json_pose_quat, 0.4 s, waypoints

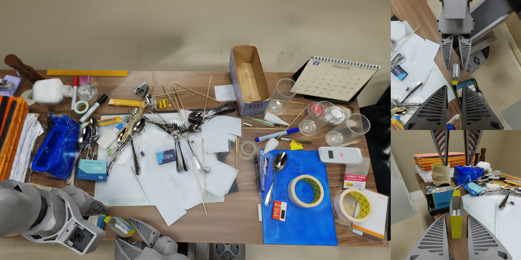R 381 125 48, 44 77 -47, 87 -50 0, 47. L 407 167 166, -3 -5 -100, -87 49 0, 34. Camera 404 -78 812, 34 2 -94, 3 -100 -1
{"right": {"position": [0.381, 0.125, 0.048], "rotation": [0.260, -0.742, -0.429, -0.446], "gripper": 0.047}, "left": {"position": [0.407, 0.167, 0.166], "rotation": [0.028, 0.503, -0.864, 0.015], "gripper": 0.034}}

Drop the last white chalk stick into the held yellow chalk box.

{"right": {"position": [0.378, 0.118, 0.053], "rotation": [0.260, -0.742, -0.428, -0.446], "gripper": 0.050}, "left": {"position": [0.408, 0.167, 0.166], "gripper": 0.035}}
